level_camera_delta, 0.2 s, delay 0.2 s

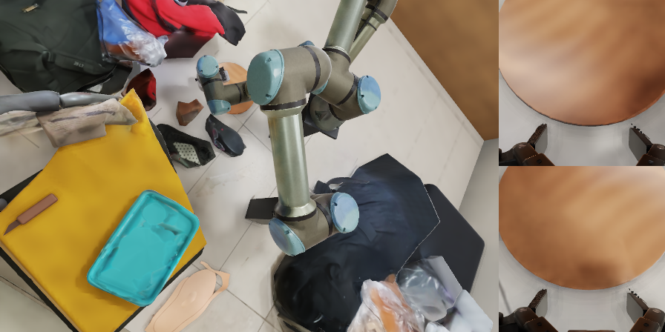R 630 1230 606, -30 94 -12, -37 0 93, 87. L 384 1228 512, 29 95 10, 34 -1 -94, 88. Camera 1247, 43 89 14, 90 -43 0

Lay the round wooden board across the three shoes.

R498504497501502499501 L501505500500500500501
